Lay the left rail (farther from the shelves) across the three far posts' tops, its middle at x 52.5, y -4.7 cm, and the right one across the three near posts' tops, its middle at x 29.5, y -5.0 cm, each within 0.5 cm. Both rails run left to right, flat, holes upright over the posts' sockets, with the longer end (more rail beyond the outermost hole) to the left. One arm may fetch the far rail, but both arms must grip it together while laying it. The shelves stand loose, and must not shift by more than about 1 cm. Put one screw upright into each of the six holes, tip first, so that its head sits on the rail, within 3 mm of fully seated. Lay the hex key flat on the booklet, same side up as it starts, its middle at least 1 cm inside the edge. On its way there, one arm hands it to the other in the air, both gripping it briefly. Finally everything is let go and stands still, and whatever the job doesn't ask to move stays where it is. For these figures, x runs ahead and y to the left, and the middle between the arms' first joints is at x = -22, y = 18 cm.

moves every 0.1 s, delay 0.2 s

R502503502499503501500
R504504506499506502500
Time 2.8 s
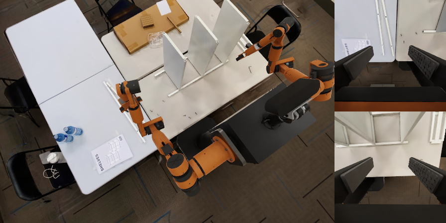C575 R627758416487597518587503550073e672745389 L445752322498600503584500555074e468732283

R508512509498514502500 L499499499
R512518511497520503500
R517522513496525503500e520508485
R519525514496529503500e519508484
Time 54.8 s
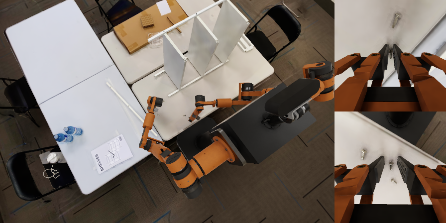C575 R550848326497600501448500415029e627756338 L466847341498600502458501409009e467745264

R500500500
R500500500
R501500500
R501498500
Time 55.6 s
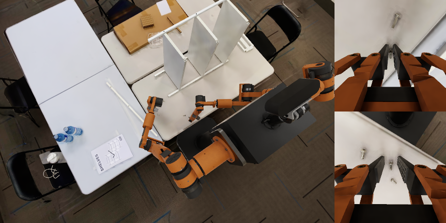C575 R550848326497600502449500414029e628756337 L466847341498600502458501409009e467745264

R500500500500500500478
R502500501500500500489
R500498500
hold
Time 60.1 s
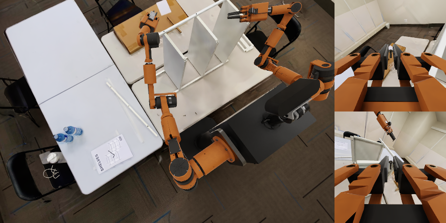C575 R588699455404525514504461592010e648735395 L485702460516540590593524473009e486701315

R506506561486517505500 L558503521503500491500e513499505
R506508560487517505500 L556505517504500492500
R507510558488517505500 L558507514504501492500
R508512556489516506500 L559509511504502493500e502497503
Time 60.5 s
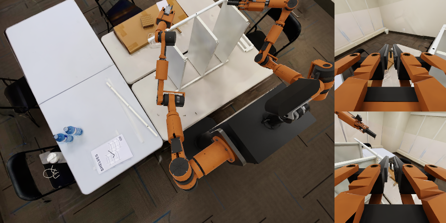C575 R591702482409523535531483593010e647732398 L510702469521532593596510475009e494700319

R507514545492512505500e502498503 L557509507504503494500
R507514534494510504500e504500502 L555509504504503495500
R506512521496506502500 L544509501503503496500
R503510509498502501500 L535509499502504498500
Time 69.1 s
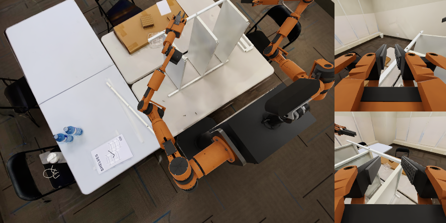C575 R615699478413537532534500594051e663724407 L516701449529530591594510467018e466703305

R535491455498493491512 L457514456495502508500e466506467
R534491457498493491508 L461520456494502509500e473510468
R532491460498493492500 L465526456493503509500
R526492468499495494500e527488504 L468534458492504509505
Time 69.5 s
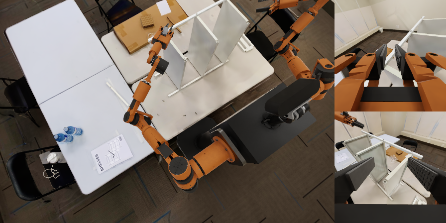C575 R631695459416551520523500597070e675719411 L499706430527541587591519463018e451705292

R520494474499496495500e528492501 L472540460491504509505e482507471
R514497483499497496500 L481546464491504508500e492514478
R509498490 L489552468490505507500
R503499495e517501496 L496555471490506508500
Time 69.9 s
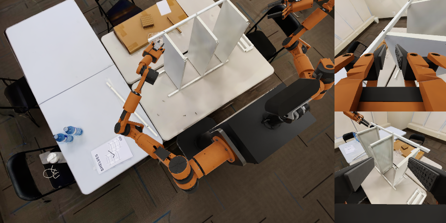C575 R640693447419557513517500599070e684715413 L488723412526555579585526454022e442707280

Re520503494 L502555473490506508500e506519492
L508556473490507508500e512526496
L514555473490507507500
Re513500497 L517553473490507508505
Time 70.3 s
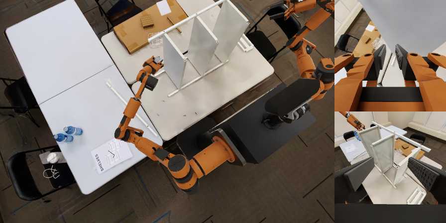C575 R641692446419557514516500599070e689715412 L488748400526570567576528442022e443714275

Re516501496 L519552472490508509505e519526501
L521550471491509509500e525532501
L525549470491509508500
L525547468491510509500
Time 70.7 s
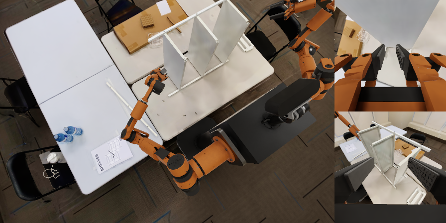C575 R641692446419557514516500599070e693715410 L496770388523582553564528429025e449723275

Re511499497 L525546467491510510500e528529500
Re512499497 L526544466491510510500e535535499
L530543465491510509500
L529542465492511509500
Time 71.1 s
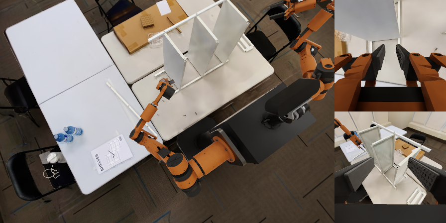C575 R641692446419557514517500599070e694715410 L507791373518591537548525416025e459733275

L529541465492512509500e534527495
L529541464491511508500e542532493
Re507499498 L532541463491510507500
Re508499498 L531541464492510507500
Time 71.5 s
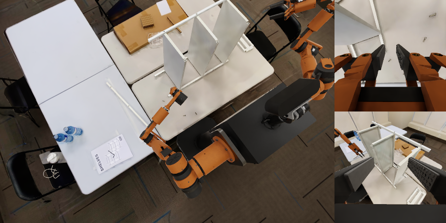C575 R641692446419557514516500599070e696715409 L520809358510597523530519406025e473743274

L530540465492510507500e543524489
L528540466492510506500e550526485
L528540466492508505500
L521533472493506504500
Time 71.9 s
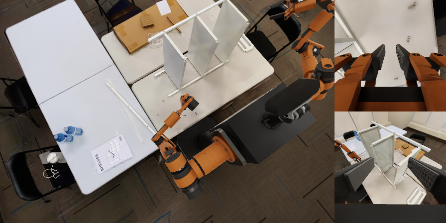C575 R641692446419557514516500599070e697715409 L533826343502599510512510401025e488752271

L514526479494504503500e530511489
Re507498499 L507519485496502502500e526510488
Re508498498 L504511490
L501505495
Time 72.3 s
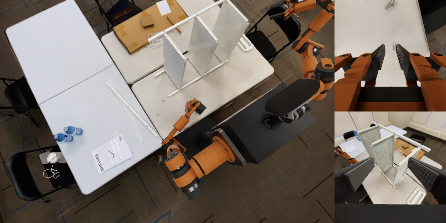C575 R641692446419557514516500599070e697715409 L538838333497600502505502400025e500757267

Le506502498
Le506501499
hold
hold
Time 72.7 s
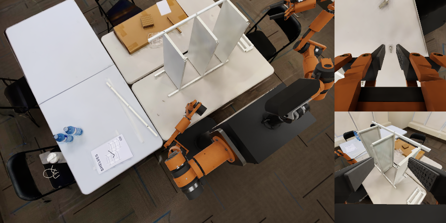C575 R641692446419557514516500599070e699715408 L539840332497600501505501400025e504759264

hold
L500503501499498500500
L500507501498496500500
L500509501499497500500e520504494
L501509501500498499500e523506490
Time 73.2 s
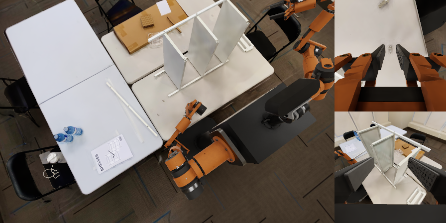C575 R641692446419557514517500599070e699715408 L538841332497600499508500400025e506759264

L503510499
L500510499
L500507500e513502496
L500505500e516502495
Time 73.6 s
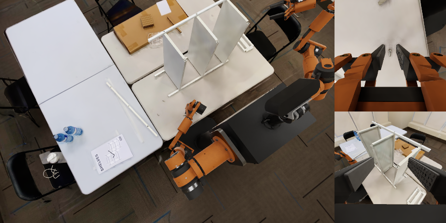C575 R641692446419557514517500599070e699715408 L539845332498600499510499400025e511761262

L502503499
hold
hold
hold
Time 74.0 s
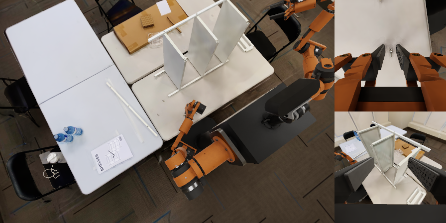C575 R641692446419557514517500599070e699715408 L539846332498600499510500400025e514761260

L500501500
L500502500
L500502500
L500502500
L500502500e509501498
L500502500e510501498
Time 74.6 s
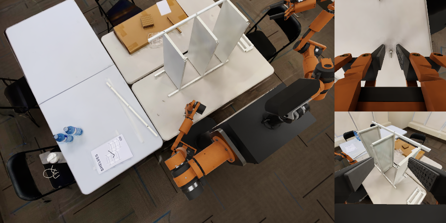C575 R641692446419557514517500599070e699715408 L539847332498600499510500400025e515761260

L501502500
L500502500
L500502500
L500500500
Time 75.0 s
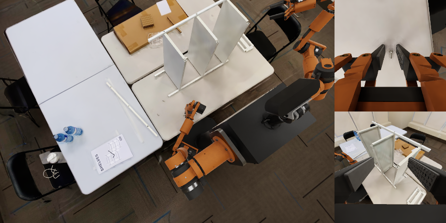C575 R641692446419557514517500599070e699715408 L538848332498600499510500400025e517761260

L500500500
L500500500
L500498500
hold
L500500500
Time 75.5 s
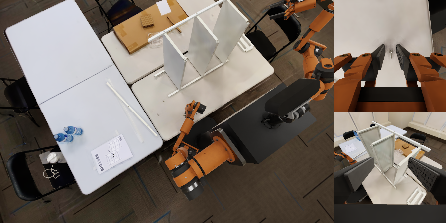C575 R641692446419557514517500599070e699715408 L539848332498600500510500400025e517761260

L500501500
L500501500500500500482
L500500500500500500482
L500500500500500500490
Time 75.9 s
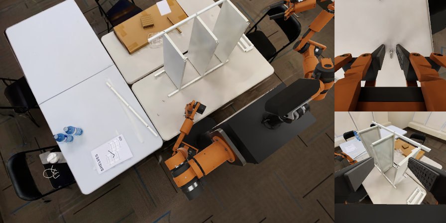C575 R641692446419557514517500599070e699715408 L539848332498600500510500400017e517761259

hold
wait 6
L500493500
L500487500
L498475507502499499500
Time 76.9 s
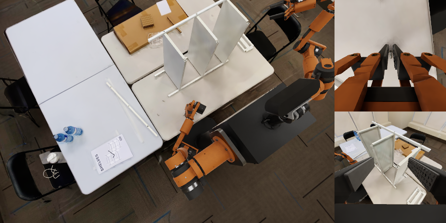C575 R641692446419557514516500599070e699715408 L539847332498600500510500401009e517761260

L495465515503498498500
L486460525506495494500
L480456533509493492500
L476456536509492491500
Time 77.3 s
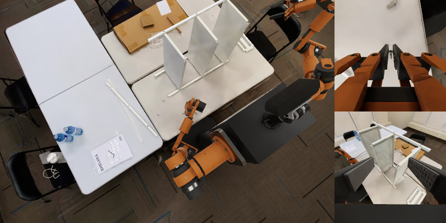C575 R641692446419557514516500599070e699715408 L536833338503600505514504401009e514761261

L476457536509492490500e470493513
L475457536509492490500e466491514
L473458537509492490500
L473458538509491489500
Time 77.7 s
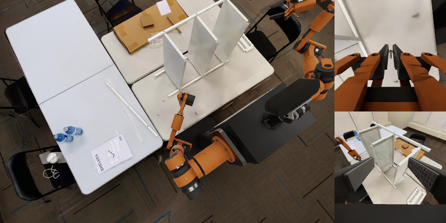C575 R641692446419557514516500599070e699715408 L527817352514597517526513404009e506759265

L473458538510491489500
L473459538510490489500e475489510
L473459538510489489500e474488511
L472458537510490490500
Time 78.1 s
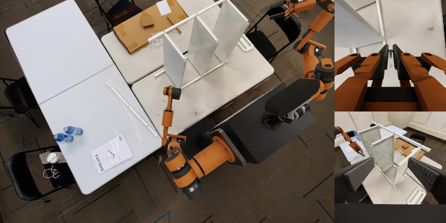C575 R641692446419557514516500599070e699715408 L514797370528589536544522413009e497754271

L473458536509490490500
L474455536509489490500
L476453534510489490500
L479451532510490491500e485488510
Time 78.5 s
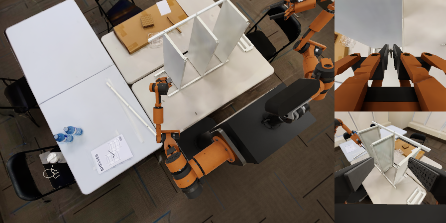C575 R641692446419557514516500599070e699715408 L502778386533578553561525425009e489749275

L481450530509491491500e484487511
L484447528509491492500
L487445527509491492500
L491444526510492493500
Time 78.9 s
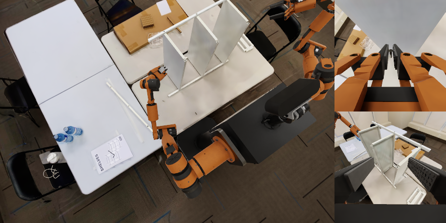C575 R641692446419557514516500599070e699715408 L494759398534566567574526437009e485745280

L493443525510492493500e493488512
L497443525510492492500e491487511
L498443525510493492500
L501445527510492490500
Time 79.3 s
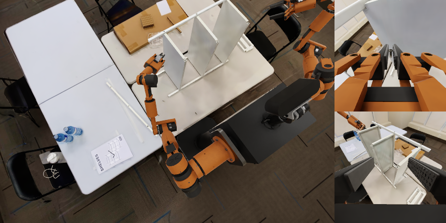C575 R641692446419557514516500599070e699715408 L490732410531550581585523453009e486739288

L503446530510491489500
L506456538510490487500e507490514
L507465544510490485500e508491512
L506488538506492489500
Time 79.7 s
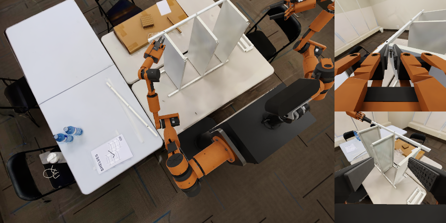C575 R641692446419557514516500599070e699715408 L491708425526530592594513469009e491735295

L507507531503494491500
L505512518502497495500e496502497
L502511507500499498500e481503491
L498507502
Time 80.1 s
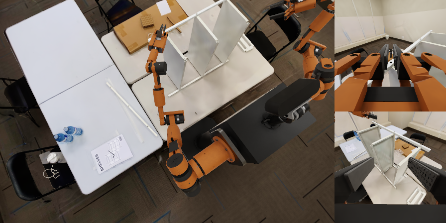C575 R641692446419557514516500599070e699715408 L494707438521521596598501478009e495734298

hold
hold
hold
L500503498
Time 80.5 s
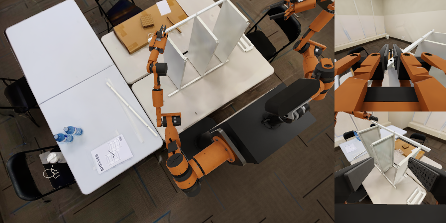C575 R641692446419557514516500599070e699715408 L493710438520522595598501479009e491735296

L500506496
L500507498e485504491
L501507501e481501491
L499505500
hold
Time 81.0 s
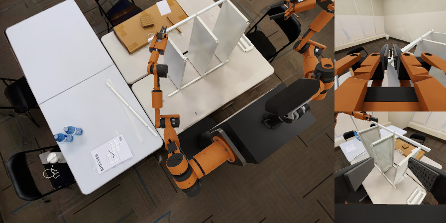C575 R641692446419557514516500599070e699715408 L493713438520522595598501479009e488735294

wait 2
L500499501
L500498502
L500498502
L499498501e486497497
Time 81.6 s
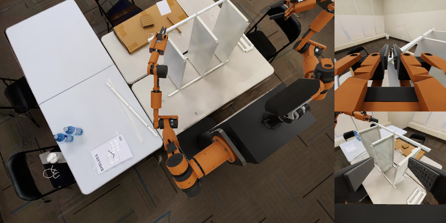C575 R641692446419557514516500599070e699715408 L493713438520522595598501479009e486735293

Le483496496
hold
L499501499
L500502499
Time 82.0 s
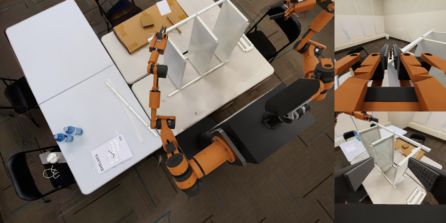C575 R641692446419557514516500599070e699715408 L493712438520522595598501479009e482734293

L500503500e490499496
L500502500e488498496
L499503499
L499502500
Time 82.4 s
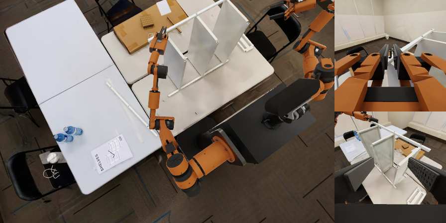C575 R641692446419557514516500599070e699715408 L493713438520522595598501479009e481734292

L499503500
L500503500
L500502500
L500502500e492499497
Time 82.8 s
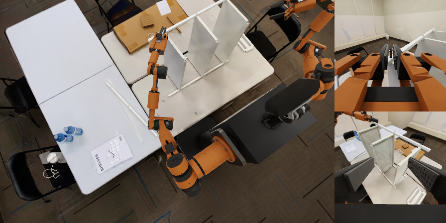C575 R641692446419557514516500599070e699715408 L493713438520522595598501479009e479734291

L500503500e491499496
L499502500
hold
hold
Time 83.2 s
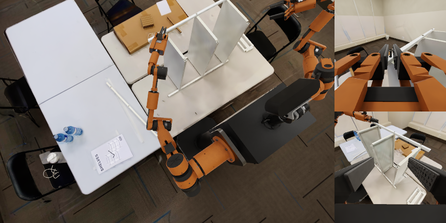C575 R641692446419557514516500599070e699715408 L493713438521521596598501479009e477733291

hold
L500500499
L499499499
L499498499
L500497499
L500498499
L499498499
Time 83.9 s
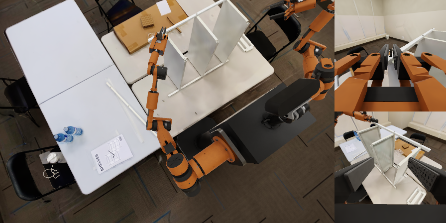C575 R641692446419557514517500599070e699715408 L493713438521522595598501479009e477733291

L499498499
L500500500
hold
L500502500e494499497
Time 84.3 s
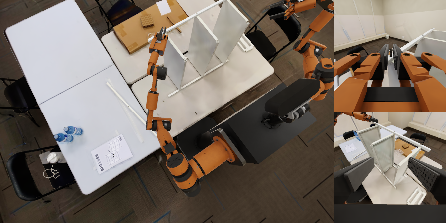C575 R641692446419557514517500599070e699715408 L493713438521522595598501479009e476733290

L500502500e494499497
hold
L500501500
L500502500
L500502500
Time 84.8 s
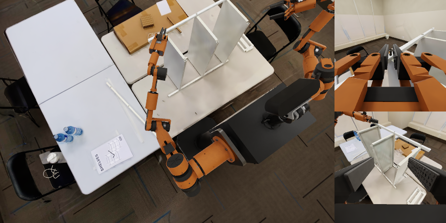C575 R641692446419557514516500599070e699715408 L493714437521522595598501479009e475733290

L500502500
L500502500
L500502500
L500502500
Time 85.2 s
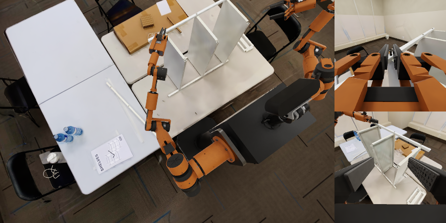C575 R641692446419557514516500599070e699715408 L493714438521522595598501479009e475733290

hold
hold
hold
hold
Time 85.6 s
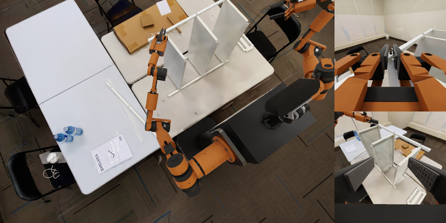C575 R641692446419557514516500599070e699715408 L493715438521522595598501479009e476733289

L500500500500500500510
L500500500500500500510
L500500500500500500508
hold
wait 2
